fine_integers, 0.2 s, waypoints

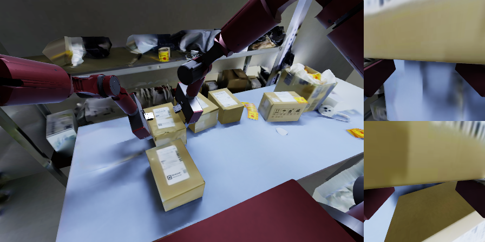R 608 -223 82, 29 15 -94, 95 2 30, 92. L 606 -58 78, 31 -25 -92, -95 -2 -31, 92. Base. Head -22 42. Camera 90 -22 556, 69 -27 -67, -37 -93 0
60819,-22264,8192,20710,21671,4781,9170,60570,-5836,7788,-21222,21713,-6245,9180,0,0,0,-3807,7337

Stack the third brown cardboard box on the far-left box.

60721,-22120,9260,20623,21730,4765,9159,60352,-5705,8755,-21233,21785,-6123,9154,-3,-1,3,-3797,7337
